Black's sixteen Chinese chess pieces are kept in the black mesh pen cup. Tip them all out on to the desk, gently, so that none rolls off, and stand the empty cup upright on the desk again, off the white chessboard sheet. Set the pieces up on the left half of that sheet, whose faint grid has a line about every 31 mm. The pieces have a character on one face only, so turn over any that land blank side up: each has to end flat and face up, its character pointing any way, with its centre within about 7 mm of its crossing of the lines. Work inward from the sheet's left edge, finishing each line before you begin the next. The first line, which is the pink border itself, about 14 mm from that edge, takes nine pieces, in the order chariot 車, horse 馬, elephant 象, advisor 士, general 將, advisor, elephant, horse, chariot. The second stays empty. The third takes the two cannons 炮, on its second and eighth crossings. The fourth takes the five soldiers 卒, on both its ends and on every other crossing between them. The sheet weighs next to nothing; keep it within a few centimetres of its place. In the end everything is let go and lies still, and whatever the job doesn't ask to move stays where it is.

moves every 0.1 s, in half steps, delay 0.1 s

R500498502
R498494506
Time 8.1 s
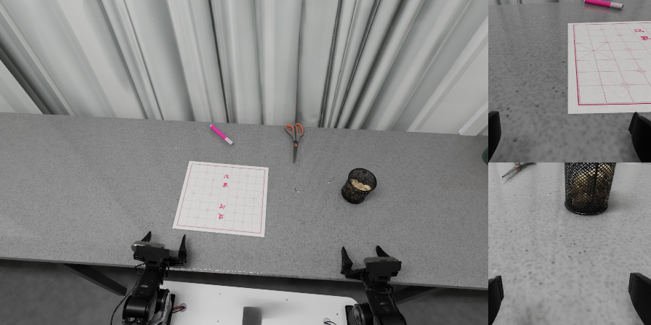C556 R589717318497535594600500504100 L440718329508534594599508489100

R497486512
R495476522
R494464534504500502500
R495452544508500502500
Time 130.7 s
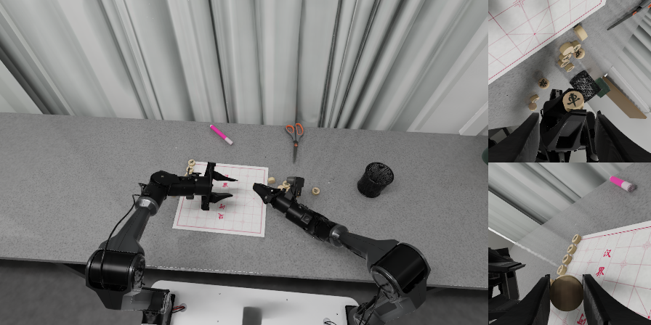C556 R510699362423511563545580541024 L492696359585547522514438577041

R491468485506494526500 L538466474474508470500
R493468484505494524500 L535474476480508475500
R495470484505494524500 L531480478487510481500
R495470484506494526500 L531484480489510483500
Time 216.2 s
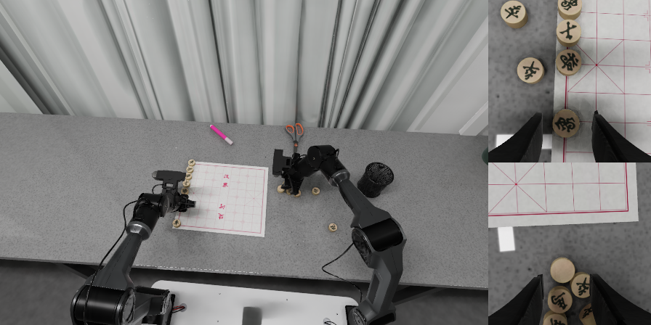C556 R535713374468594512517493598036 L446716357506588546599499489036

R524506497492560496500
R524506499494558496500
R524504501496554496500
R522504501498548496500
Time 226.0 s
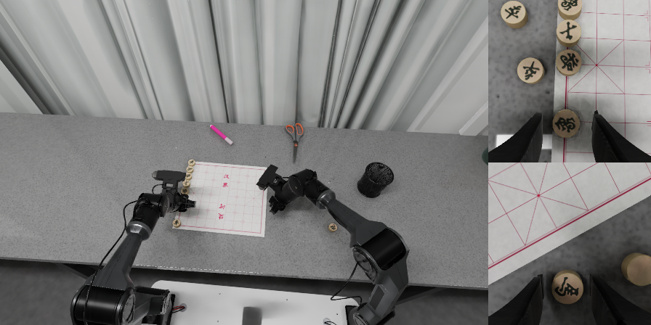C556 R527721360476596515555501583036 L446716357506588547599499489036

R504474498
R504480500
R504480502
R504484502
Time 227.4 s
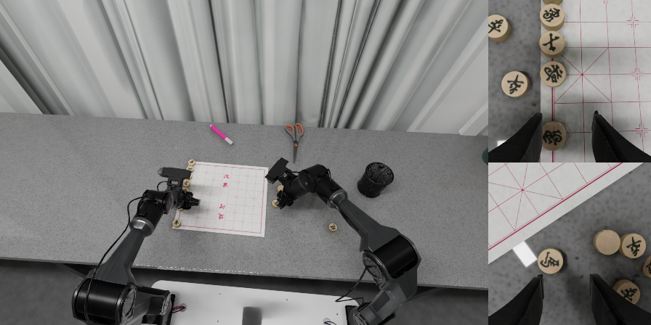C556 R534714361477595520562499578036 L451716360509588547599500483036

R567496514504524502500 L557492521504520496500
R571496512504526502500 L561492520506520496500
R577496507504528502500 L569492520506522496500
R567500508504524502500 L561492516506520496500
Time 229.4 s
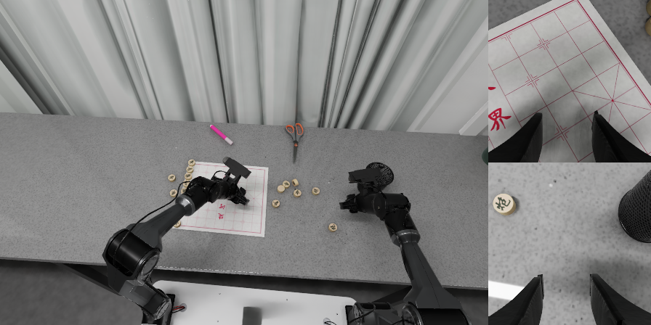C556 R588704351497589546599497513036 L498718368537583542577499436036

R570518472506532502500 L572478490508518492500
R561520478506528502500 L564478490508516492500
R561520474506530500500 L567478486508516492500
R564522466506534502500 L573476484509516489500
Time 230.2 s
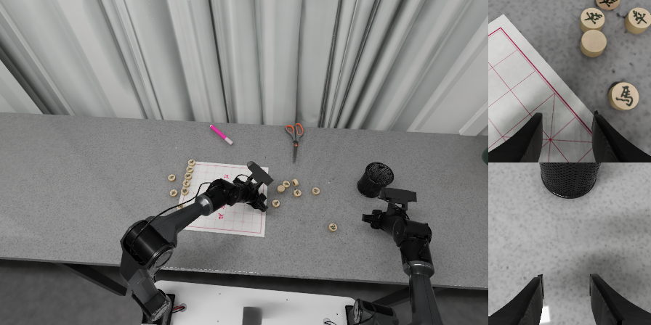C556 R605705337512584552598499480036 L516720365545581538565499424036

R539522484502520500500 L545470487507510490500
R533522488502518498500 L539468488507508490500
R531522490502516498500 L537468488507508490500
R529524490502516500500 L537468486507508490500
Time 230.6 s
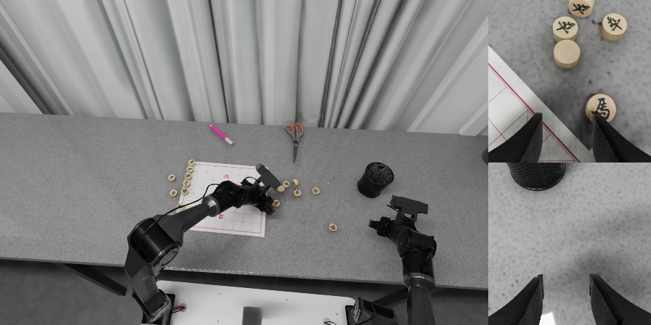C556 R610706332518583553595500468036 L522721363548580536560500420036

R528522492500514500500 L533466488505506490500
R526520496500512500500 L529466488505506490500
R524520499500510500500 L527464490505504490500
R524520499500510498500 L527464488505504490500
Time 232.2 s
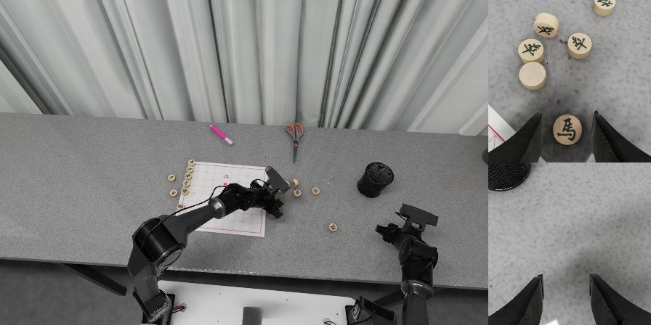C556 R616709328525581553590501456036 L529718360553577535555499417036

L500496502
hold
hold
hold
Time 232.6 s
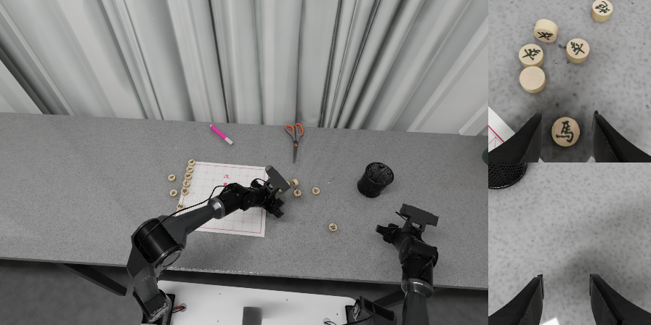C556 R616709328525582552590501456036 L530717360554576535555499417036

L498516502
L498546504
L498562504
L496556500
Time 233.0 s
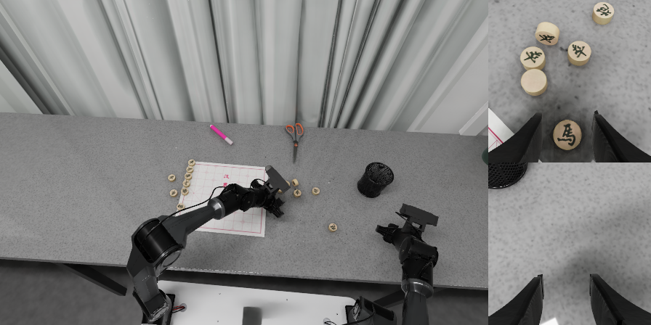C556 R616709328525582552590500456036 L530719361555575537555500417036

L494540500
L494524500
L494518500
L494520500
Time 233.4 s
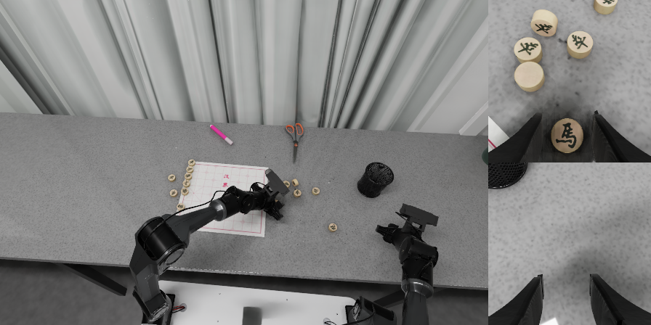C556 R616709328525582552590500456036 L530722361555575536555500416036

L492520498
L494518498
L496512500
L498506500
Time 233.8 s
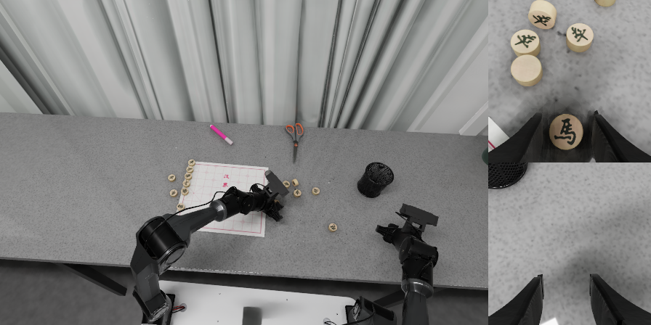C556 R616709328525582552590500456036 L530724360555576535555499416036

hold
hold
hold
L500500500500500500482
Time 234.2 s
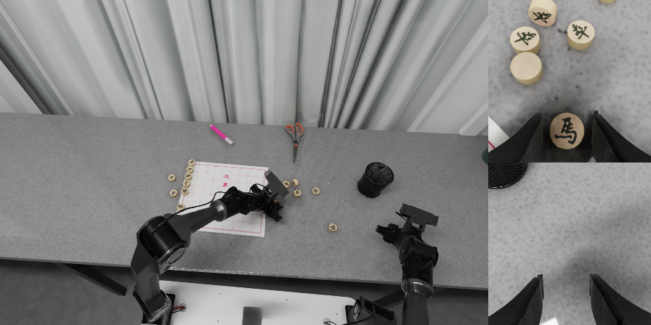C556 R616709328525582552590501456036 L530725360554576535555499417036

L500500500500500500482
L500500500500500500491
L500500500500500500495
L500500500500500500495
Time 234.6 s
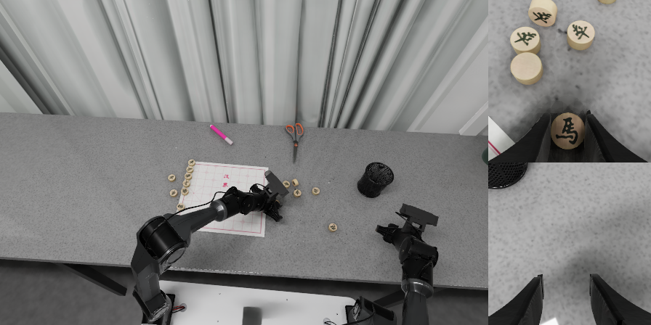C556 R616709328525582552590501456036 L530725360554576535555499417025

L500500500500500500495
L500466498500500500505
L500432496
L500436496
L500452498
L500476498
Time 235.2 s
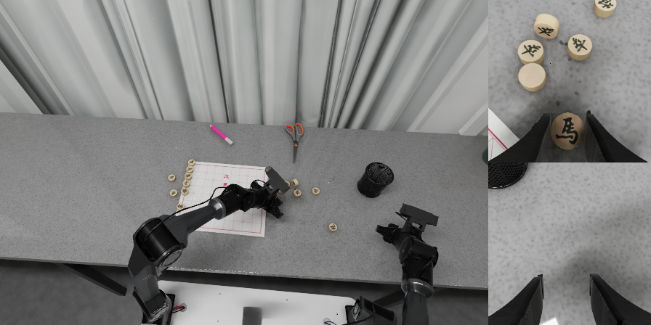C556 R616709328525582552590501456036 L530719360554576535556499417025

L498486498
L500484498
L500484498
L500486500
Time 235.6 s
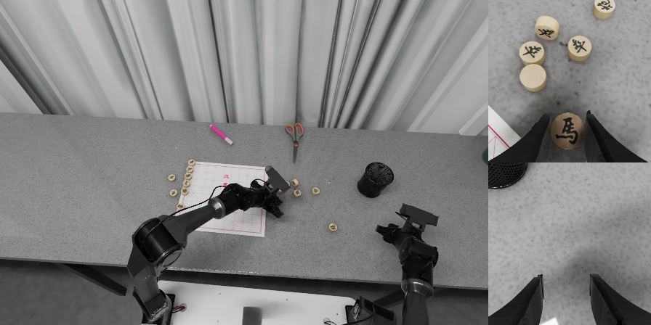C556 R616709328525582552590501456036 L529718360554577535556499417025

L502490500
L502496500
hold
hold
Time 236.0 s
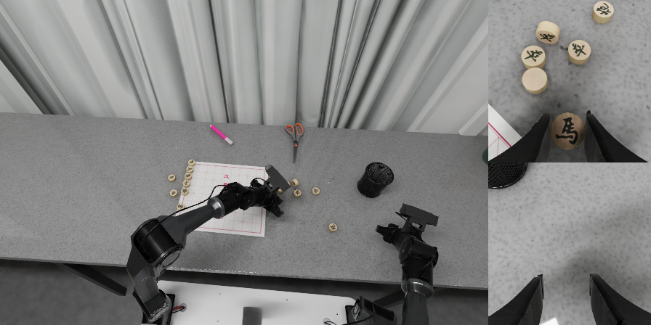C556 R616709328525582552590501456036 L530717360554576536556499417025

hold
R486494527498496502500 L476496505500494500500
R473486552494494506500 L453492513500488500500
R475482554494496506500 L449494513500488500500
R471482558494496504500 L439498516498484502500
R466484562492496504500 L433502516498482502500
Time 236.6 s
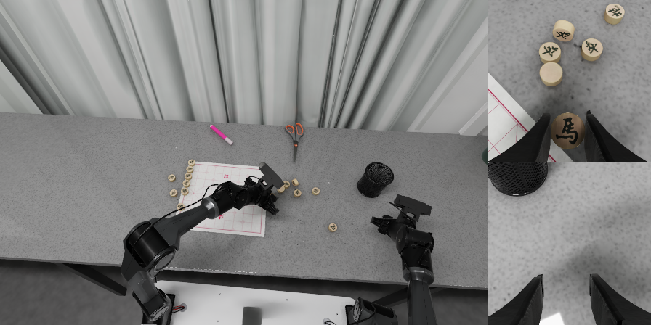C556 R612708334520584551591503459036 L524714362553576539559500420025

R469484554494496502500 L443504513498484502500
R465486554496498500500 L439506512496484502500
R459486557496496500500 L433506512496484502500
R465486548 L442508510496486502500
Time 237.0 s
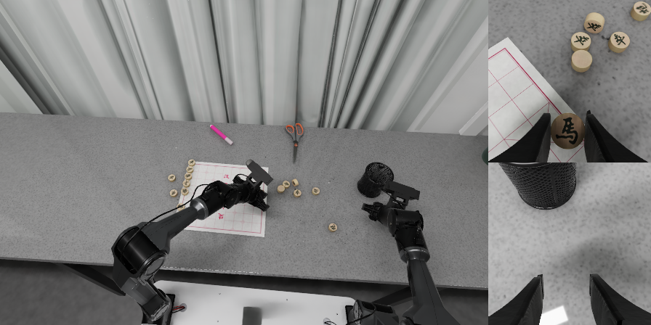C556 R606707344517586548592504461036 L515712364549576543566500425025

R461486546496498498500 L438508508496484502500
R453488549496498498500 L432510506496482502500
R460488540 L442512504496484504500
R456488541498498496500 L438514502496484504500
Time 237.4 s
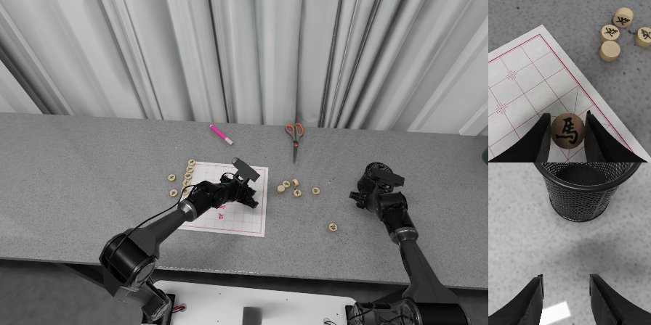C556 R598707353514588546593504463036 L505710365545576547573499432025

R451488543 L432516500496482504500
R458486535 L442518500496484502500
R454486533 L438518500496482502500
R448486533500500494500 L432518498496482502500
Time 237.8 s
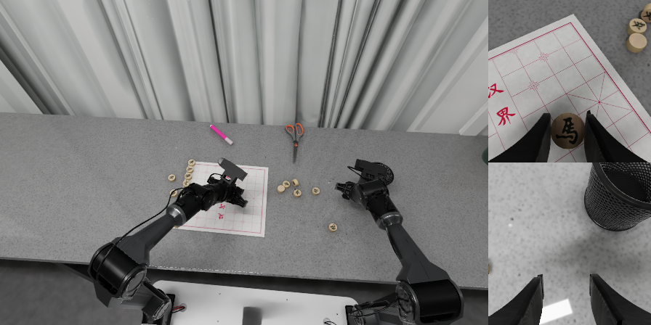C556 R589707360513589544593504464036 L495709365541576551579499438025

R456486529502500494500 L442518500496484504500
R452486527502498494500 L440520496496484504500
R446486527504500492500 L433524492496480504500
R455482521504500492500 L442526494494484504500
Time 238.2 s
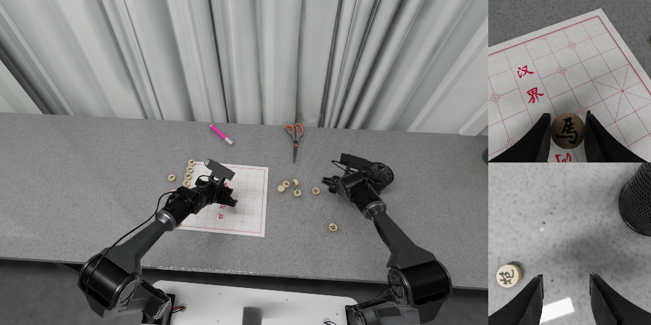C556 R579709366513589543594503465036 L485708364536575555584499446025

R451482519506500492500 L439526492494482502500
R445482519506500494500 L435526490494480502500
R457480515506502494500 L445528489494484502500
R451482513508500494500 L443530487494482504500
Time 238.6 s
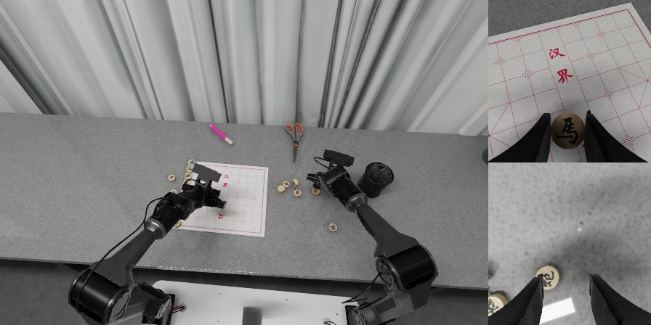C556 R568711371513589543594502467036 L475708363530575559590499455025

R445480511508500492500 L435532484494480504500
R456478509508502492500 L445532485494482504500
R452478507509502491500 L443534483492482504500
R446478505512502493500 L439536480492480504500
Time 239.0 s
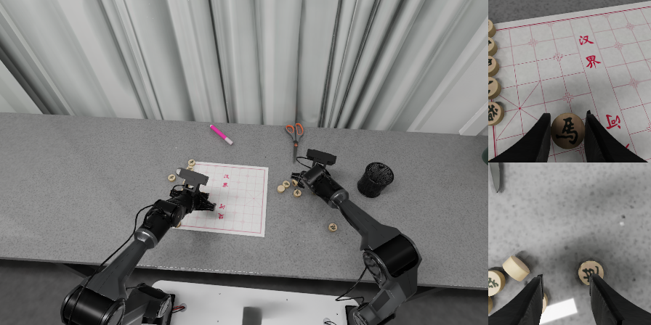C556 R557713373513589544595502468036 L466709360524575562594499465025

R458474505512502493500 L445536481492482504500
R454472501512502493500 L447538479492482502500
R456470501512502493500 L447538479492482502500
R460470500511502491500 L449540479492484504500
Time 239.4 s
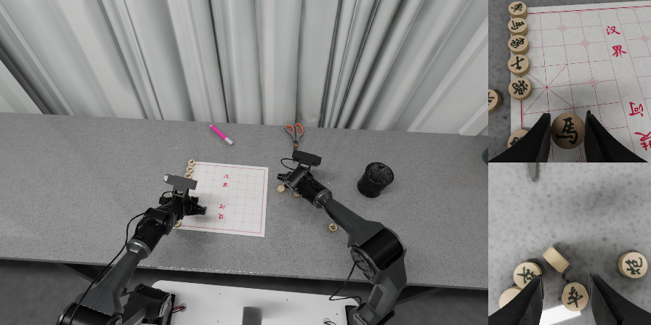C556 R546716374514588545595502468036 L457710356518574565597499475025

R480466497511502491500 L467536486492488504500
R488462497512502493500 L473536488492490504500
R492460496512502493500 L473534490492490502500
R492458498512502493500 L473534490490492503500
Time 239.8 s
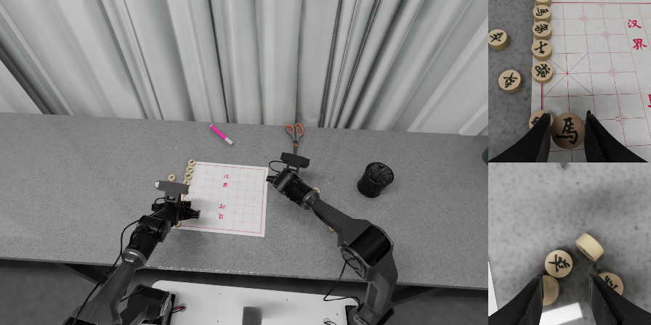C556 R538718374514588546595502469036 L452711353513574566598499482025

R496458496512502493500 L475534491490492503500
R498458496512502493500 L481534491490494503500
R502456498512504493500 L483536491490494503500
R502456498512504493500 L484536493490494503500
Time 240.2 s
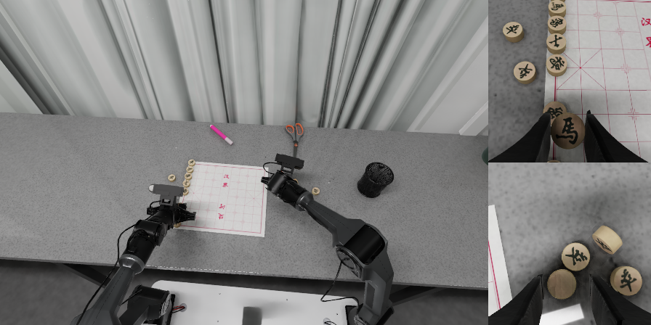C556 R534719374514587547595502469036 L448712352510574567599499486025

R504456498512504493500 L484534493490494503500
R506454498512502493500 L486532495490496503500
R512452499512502493500 L490532497490498505500
R516450501510502493500 L492532498490498505500
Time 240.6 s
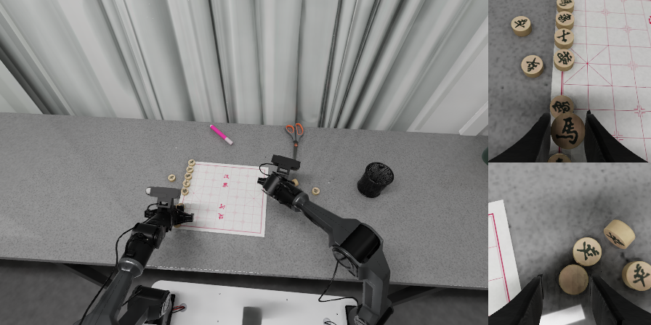C556 R532720374514587548595502469036 L447712350509573567599498489025

R518450501510504493500 L494532500490498505500
R520450499510502493500 L494530500490500503500
R520452497510502493500 L496530500490500503500
R520450497510502493500 L498530500490502505500
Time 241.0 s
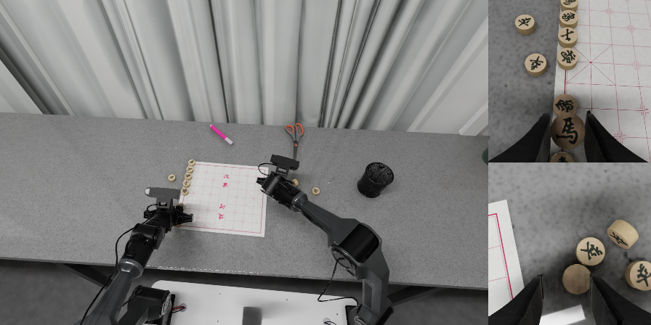C556 R531720374514587548595502469036 L446713350508574567599499490025

R518454499510502495500 L498526502490500503500
R512464499508502498500 L498518502494500500500
R506478502 L498510502
R502492500 L500504502
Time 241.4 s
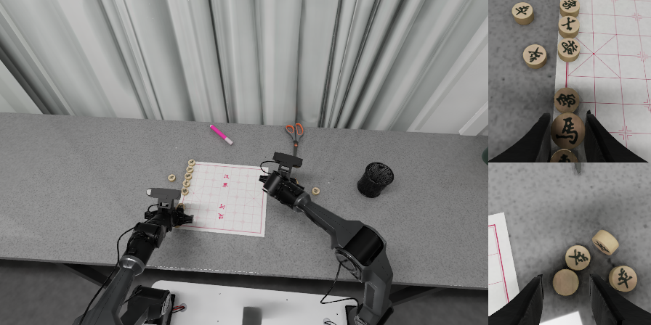C556 R534715374517585551595500468036 L446716350507576564599500489025

hold
hold
hold
hold
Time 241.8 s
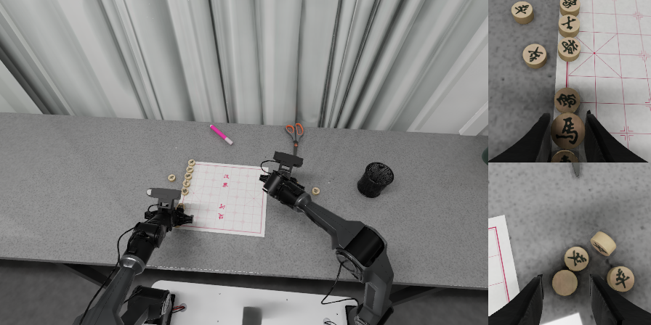C556 R534714374517584551595500468036 L446716350507576564599499489025

R498518502
R494534502
R494532502
R494540502 L500512500
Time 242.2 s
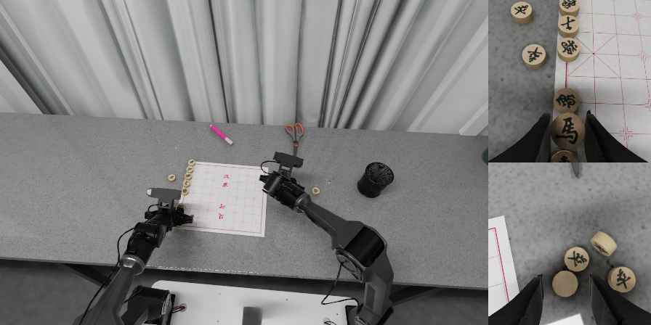C556 R534715374517584552594501467036 L446716350508576564599499489025

R496544500 L500522500
R496544500 L500522500
R496540500 L500520500
R496538500 L500516502
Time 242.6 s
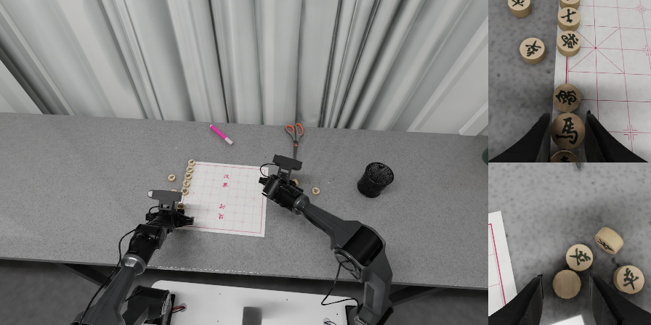C556 R533718374517584552594502467036 L446719350508576564599499489025

R498538500 L500518502
R498532500 L500512500
R498532500 L500510500
R500532500 L500512500
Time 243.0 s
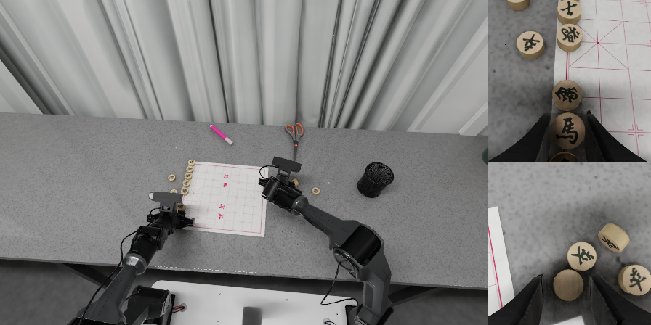C556 R533721374517584552594502467036 L446722350508576564599499489025

R500532498 L500512500
R500530498 L500508500
R500524498
R500522498
